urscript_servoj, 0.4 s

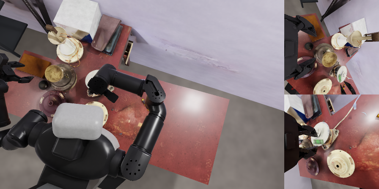R joints -81 -6 87 -97 66 -67 42, 314 154 175, 10 35 -93, -97 26 -1, 40. L joints 28 35 58 -121 -16 48 -95, 269 546 229, 48 -28 -83, -50 -87 1, 92. Camera 135 -220 1307, 20 7 -98, 33 -95 0
servoj([-1.4203, -0.1132, 1.5211, -1.6935, 1.1574, -1.1680, 0.7289]) # right
rq_move(144) # right
servoj([0.4948, 0.6045, 1.0151, -2.1159, -0.2764, 0.8451, -1.6658]) # left
rq_move(0) # left

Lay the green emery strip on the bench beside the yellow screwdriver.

servoj([-1.3758, -0.1207, 1.5462, -1.6896, 1.2430, -1.1502, 0.6804]) # right
rq_move(143) # right
